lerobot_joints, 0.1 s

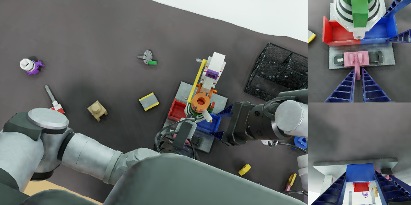R joints -38 -24 22 -70 -62 75 18, 393 -66 28, 1 48 -87, -100 1 0, 56. L joints -40 23 -79 -108 -1 89 1, 302 11 24, 58 -4 -82, -6 -100 0, 17. Camera 114 21 892, 30 12 -95, 36 -93 0
{"right_j1.pos": -37.9, "right_j2.pos": -23.9, "right_j3.pos": 22.0, "right_j4.pos": -69.6, "right_j5.pos": -62.5, "right_j6.pos": 75.4, "right_j7.pos": 17.7, "right_grip.pos": 54, "left_j1.pos": -39.6, "left_j2.pos": 22.8, "left_j3.pos": -78.7, "left_j4.pos": -107.9, "left_j5.pos": -1.4, "left_j6.pos": 88.8, "left_j7.pos": 0.8, "left_grip.pos": 16}

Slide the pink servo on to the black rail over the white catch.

{"right_j1.pos": -37.9, "right_j2.pos": -23.9, "right_j3.pos": 22.0, "right_j4.pos": -69.6, "right_j5.pos": -62.5, "right_j6.pos": 75.4, "right_j7.pos": 17.7, "right_grip.pos": 42, "left_j1.pos": -39.8, "left_j2.pos": 21.8, "left_j3.pos": -78.8, "left_j4.pos": -107.2, "left_j5.pos": -1.4, "left_j6.pos": 89.2, "left_j7.pos": 0.8, "left_grip.pos": 15}
